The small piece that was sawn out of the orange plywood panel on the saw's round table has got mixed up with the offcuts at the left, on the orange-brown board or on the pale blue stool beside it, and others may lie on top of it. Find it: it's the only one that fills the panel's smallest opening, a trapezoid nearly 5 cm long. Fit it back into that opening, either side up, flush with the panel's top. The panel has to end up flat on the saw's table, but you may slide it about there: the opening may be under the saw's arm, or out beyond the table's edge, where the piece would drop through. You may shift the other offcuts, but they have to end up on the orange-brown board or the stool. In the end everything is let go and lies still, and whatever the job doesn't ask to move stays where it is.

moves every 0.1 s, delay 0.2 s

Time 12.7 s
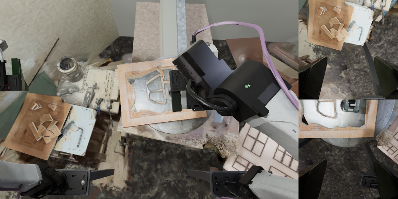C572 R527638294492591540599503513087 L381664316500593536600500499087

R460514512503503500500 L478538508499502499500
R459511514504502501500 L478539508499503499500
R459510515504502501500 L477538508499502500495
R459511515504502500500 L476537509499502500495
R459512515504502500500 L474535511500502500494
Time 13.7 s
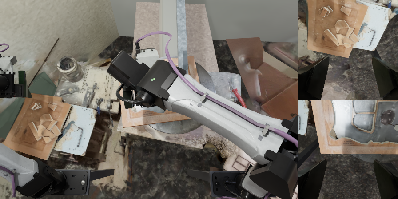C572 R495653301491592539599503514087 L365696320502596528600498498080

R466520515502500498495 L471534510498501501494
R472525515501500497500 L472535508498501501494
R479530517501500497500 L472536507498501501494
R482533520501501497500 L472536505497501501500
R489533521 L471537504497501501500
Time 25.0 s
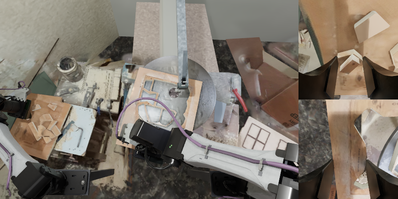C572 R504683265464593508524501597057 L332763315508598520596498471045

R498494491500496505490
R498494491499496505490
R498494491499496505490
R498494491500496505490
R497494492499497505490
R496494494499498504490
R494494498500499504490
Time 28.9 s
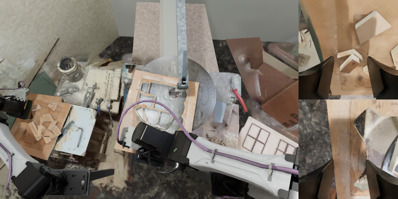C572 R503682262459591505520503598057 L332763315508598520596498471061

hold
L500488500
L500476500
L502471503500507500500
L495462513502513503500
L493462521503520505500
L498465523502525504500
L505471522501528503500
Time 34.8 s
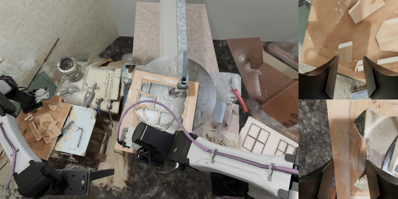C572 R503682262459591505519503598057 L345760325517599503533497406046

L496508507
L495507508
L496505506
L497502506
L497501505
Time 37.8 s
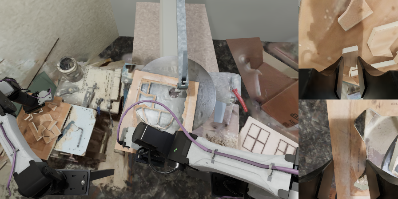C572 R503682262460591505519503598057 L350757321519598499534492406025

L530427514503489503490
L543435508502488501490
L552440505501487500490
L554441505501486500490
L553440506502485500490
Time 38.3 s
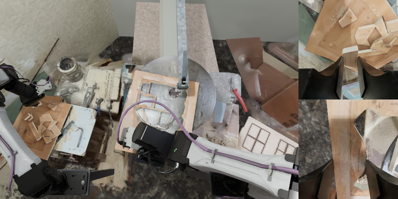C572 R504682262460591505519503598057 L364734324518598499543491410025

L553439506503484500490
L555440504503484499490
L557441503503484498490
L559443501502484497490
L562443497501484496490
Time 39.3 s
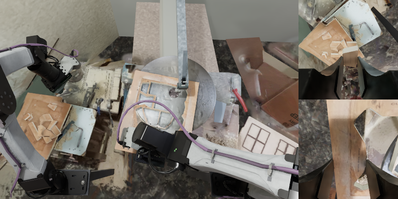C572 R504682262460591505519503598057 L409697328515599505566493425025

L564444484496483494490
L563441487497483494490
L562438492498483495490
L557439492499484495490
L553442490499485495490
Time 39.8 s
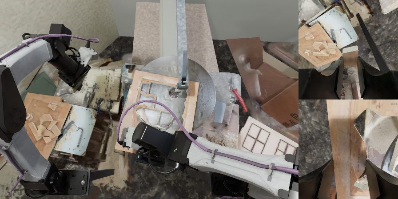C572 R504682262460591505519503598057 L434681326517599503576489436025

L545449487498486495490
L541454488498487495490
L540459488498488495490
L541462489499489495490
L543469489499489496490
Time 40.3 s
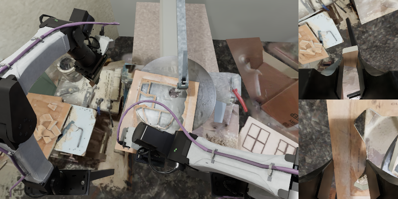C572 R504682262460591505519503598057 L453668325518598504584487447025

L544475489498489496490
L544483490498489496490
L543491491497490497490
L542499491496490497490
L542502492497490498490
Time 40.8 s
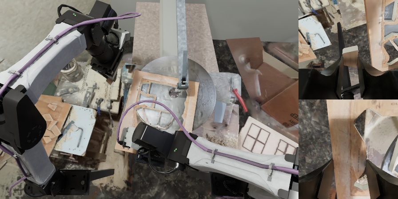C572 R504682262460591505519503598057 L471660323521597507588485455025

L542502493498490498490
L542501496499490497490
L542503499500490497490
L539504501501490497490
L529503503501492497490
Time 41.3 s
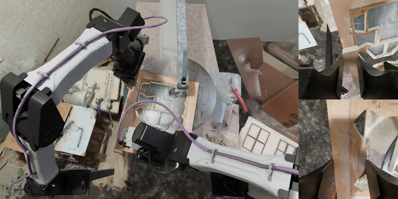C572 R504682262460591505519503598057 L488664319522598504591481463025

L523504505502492497490
L519505507503493497490
L518506508503493497490
L516505508503495497490
L510504508503497498490
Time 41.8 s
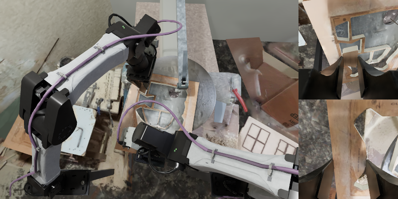C572 R504682262460591505519503598057 L497668318522598504594481471025

L504502510504498498490
L500501510504498498490
L498503510504499498490
L495505508503499498490
L493507506
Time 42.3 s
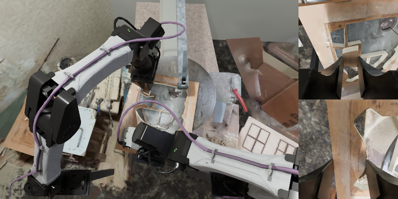C572 R504682262460591505519503598057 L499670319522597506594480473025

L493505504
L494501505
L495499506
L494499505
L494499505
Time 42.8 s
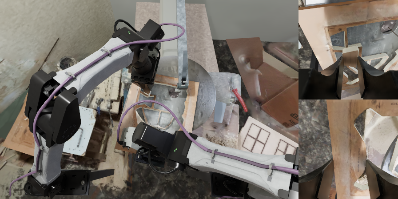C572 R504682262460591505519503598057 L499672319523597506594480472025

L493499505
L494498504
L497496504
L500494502
L501492501
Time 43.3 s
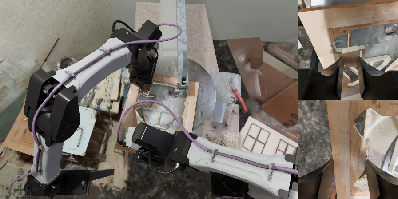C572 R504682262460591505519503598057 L497674320522597506595480474025

L501493501
L501493500
L501493500
L501494500
L501496500
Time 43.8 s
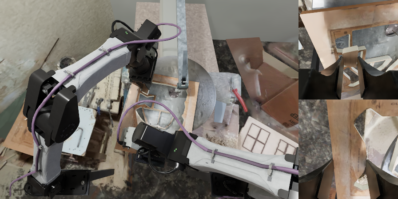C572 R504682262460591505519503598057 L498673320523597507594480473025

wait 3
L501504505
L502506509500499500490
L503507510
L503511510
L502515509
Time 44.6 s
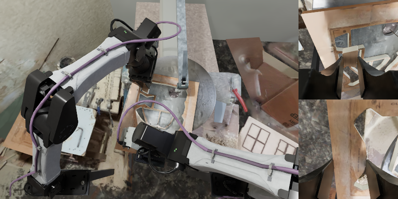C572 R504682262460591505519503598057 L498671321524597508594479473025

L501517508
L500519507
L499521505
L499522504
L498523502497499502490
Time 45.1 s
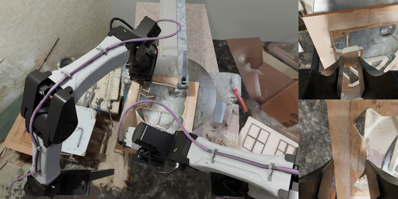C572 R504682262460591505519503598057 L499671322525596510594478473025

L497524501497499502490
L497525500497499502490
L496526500496499503490
L495525500496499503490
L496523501496499502490
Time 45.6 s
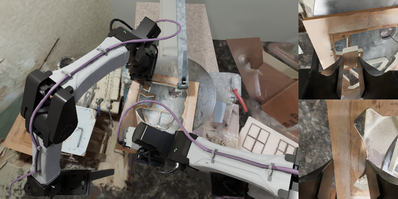C572 R504682262460591505519503598057 L499672322525596510594478472025

L496523500496499502490
L496523500496499503490
L496523499496499503490
L497522499496499503490
L497522499496499503490
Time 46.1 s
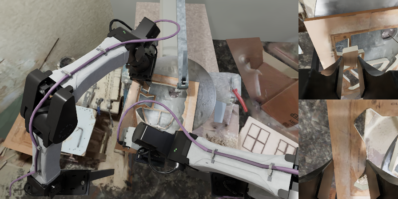C572 R504682262460591505519503598057 L498673323526596511594478473025

L497520499497499502490
L498514499
L499506500
hold
hold
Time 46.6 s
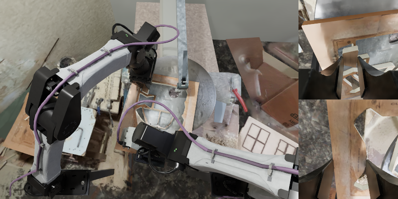C572 R504682262460591505519503598057 L497678322523597508594479474025

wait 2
L498500500499500501490
L495500500
L493500501
L492500501498500501490
L491500500
L491500499498501502490
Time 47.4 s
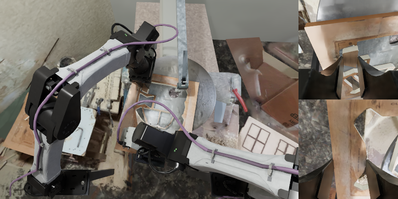C572 R504682262460591505519503598057 L496678323524597508595479475025

L491500499499502503490
L490500500499502503490
L489500500499501503490
L488500500499501504490
L488501501499501503490
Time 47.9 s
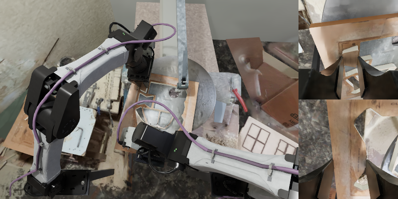C572 R503682262459591505519503598057 L495679324523597508595479475025

L489502501499501503490
L490503501499501503490
L492504500
L495504500500501502490
L498504499
L497504499
L497504499
L497504499
L496504499
L497503499
L497503499
L497503499
L497503499
L497503499
L497502499
L497502500
L498501500
L498501500
L498501500
L498501501
L498501501
L498500501
hold
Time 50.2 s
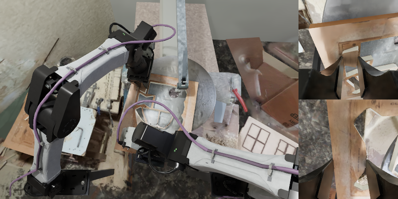C572 R503682262459591505519503598057 L495679323523597507594480474025

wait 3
L498500501500500500516
L499500501500500500516
L499500501500500500514
L498501500
L498501500
L498502500
L498501500
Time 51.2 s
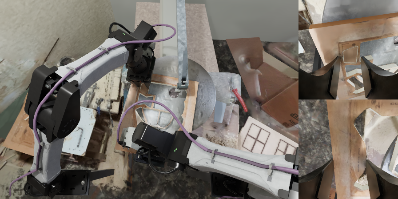C572 R503682262460591505519503598057 L495679324523597508594480473038

R499500500500501500521 L498492499
R499500500500500500521 L497483499
R500490500500501500519 L491472498
R500481499 L491459495499499497500
R504470502 L486445494499499494500
R507463505 L482431493501499492500
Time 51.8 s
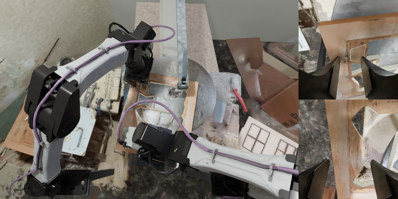C572 R505680263461592506520502598076 L490679323515599507595487473038

R513465506 L487429494502499490500
R518472507 L494435494503500489500
R518479504497496498500 L501449492502500490500
R515484502497495498500 L506460491501501490500
R509487500497495499500 L508463493501500490500
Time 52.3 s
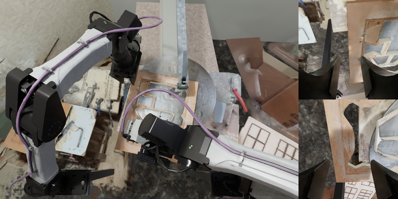C572 R509667266459591510524500597076 L480668323514599507596488474038

R505489498497495501500 L509463495502500490500
R502490498497495502500 L510464496502499489500
R501489498497495502500 L512464496502499489500
R499489498497495502500 L513465497503499489500
R498489498496495503500 L513465497503499489500
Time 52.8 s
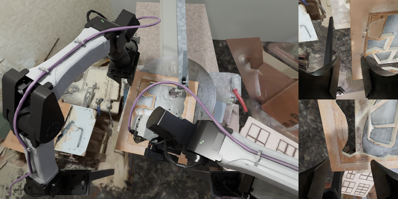C572 R514664268462592510524499597076 L479667322513599505596489473038

R499489498496495503500 L514465497503499489500
R498491497496495503500 L513468498503499489500
R495493496497494503500 L512476498501499491500
R493495495497494503500 L510488497499499493500
R493497495497495503500 L506498497497499496500
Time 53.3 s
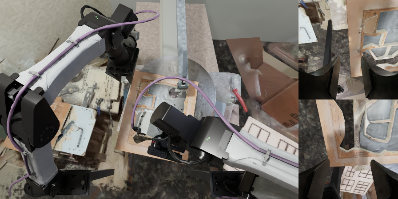C572 R516661269463592510524499597076 L481659322519598510595484472038

R492496495497495504500 L503504497497499498500
R492496496497495504500 L501504499
R493496496497496503500 L500504500
R494497498498497503500 L500504500
R497500499 L499504501
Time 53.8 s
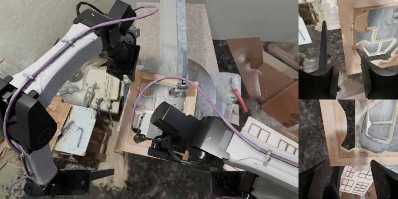C572 R515660268460591507520501598076 L482657321523597508594480473038

R500502499 L499504501
R500502500 L499504501
R500502500 L500504500
R501502500 L500504500
R500502501 L500504500
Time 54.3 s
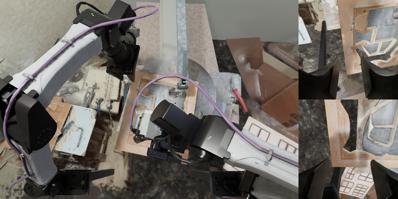C572 R514660268459591505519503598076 L482657321523597508594480474038

R501502501 L500504500
R500502500 L500504500
R500502500 L500504500
R500502500 L500504500
R501502500 L500504500
R500502500 L500503500
L499503500
L499503500
R500502500 L500502500
R501502500 L500502500
R501502500
R501502500
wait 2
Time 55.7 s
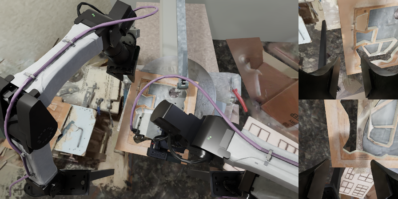C572 R514660268459591505519503598076 L482658321523597507594480474038

done
